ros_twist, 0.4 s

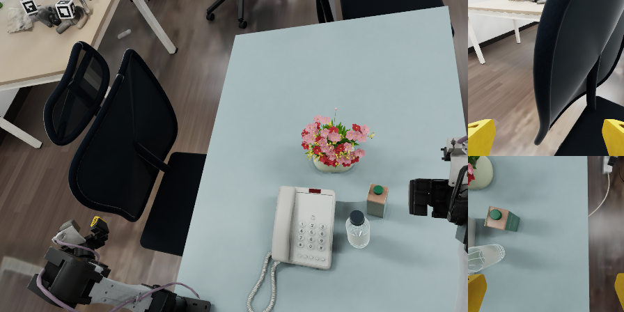R 269 -345 318, 47 2 -88, 1 -100 -2, 94. L 188 659 121, 82 53 -20, 54 -84 -1, 77. Camera 3 -203 974, 43 37 -82, 18 -93 -33

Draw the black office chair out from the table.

right_twist: {linear: {x: 0.000, y: 0.000, z: 0.000}, angular: {x: 0.00, y: 0.00, z: 0.00}}
right_gripper: {position: 0.094}
left_twist: {linear: {x: 0.022, y: 0.024, z: -0.007}, angular: {x: -0.01, y: 0.00, z: 0.01}}
left_gripper: {position: 0.079}
